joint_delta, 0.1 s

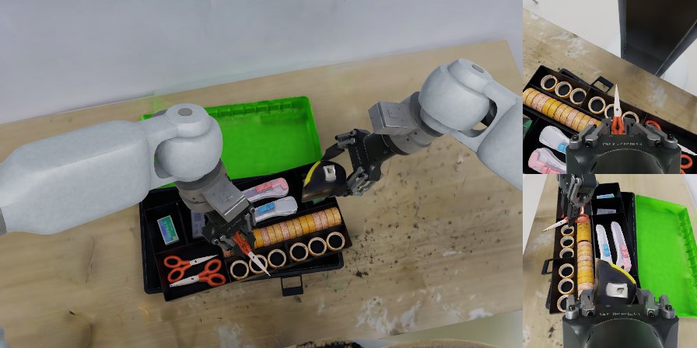R joints -38 36 -16 105 6 -30 -65, 377 -134 181, 1 54 -84, 100 -4 -1, 64. L joints -10 -55 79 -100 -11 1 65, 284 32 158, -36 -21 -91, -49 87 -1, 19. Camera 86 51 1118, 33 -7 -94, -22 -98 0

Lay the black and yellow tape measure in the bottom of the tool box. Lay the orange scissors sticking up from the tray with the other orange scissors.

R499497504505503500501459 L513587494449475579450481
